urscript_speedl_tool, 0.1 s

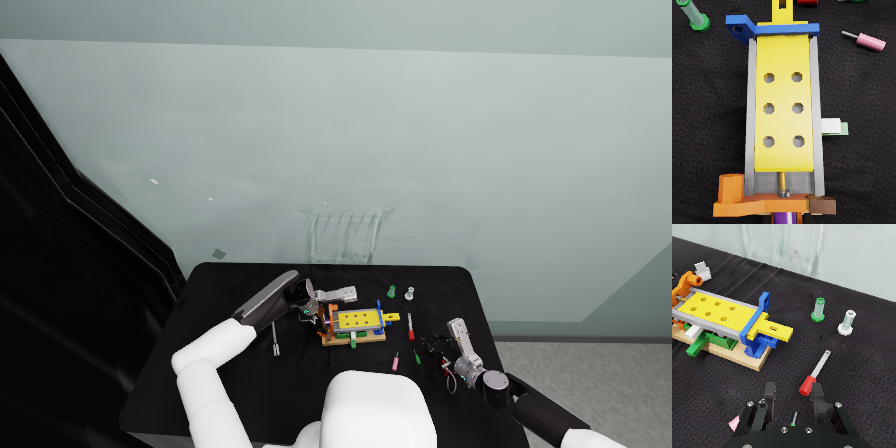R 328 1019 489, -42 47 78, 88 0 48, 33. L -11 1092 581, 33 94 11, 12 8 -99, 29. Camera 1197, 2 71 70, 100 -3 0

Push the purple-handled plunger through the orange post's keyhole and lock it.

speedl(in_tool([0.000, 0.000, 0.000, 0.00, 0.00, 0.00]), a=5) # right
rq_move(131) # right
speedl(in_tool([0.006, -0.018, -0.005, -0.09, -0.01, 0.00]), a=5) # left
rq_move(255) # left
